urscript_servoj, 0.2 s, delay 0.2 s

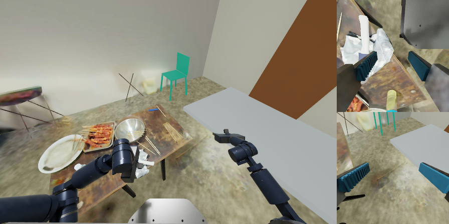R joints 112 -91 72 77 -10 -51 -158, 647 -398 136, 76 2 -65, 2 -100 -1, 92. L joints -104 -93 154 -107 -12 115 21, 378 193 123, 0 0 -100, -100 0 0, 58. Torso joints 529. Base. Head 0 43. Camera 151 1 826, 73 0 -68, 1 -100 0
servoj([1.9582, -1.5865, 1.2600, 1.3434, -0.1748, -0.8958, -2.7656]) # right
rq_move(1) # right
servoj([-1.8080, -1.6299, 2.6877, -1.8613, -0.2087, 2.0134, 0.3703]) # left
rq_move(94) # left
set_torso([0.529])
set_base([0.000, 0.000, 0.0000])
set_head([0.0002, 0.7493])

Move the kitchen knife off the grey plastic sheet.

rq_move(100) # left
set_base([0.019, 0.004, -0.0352])
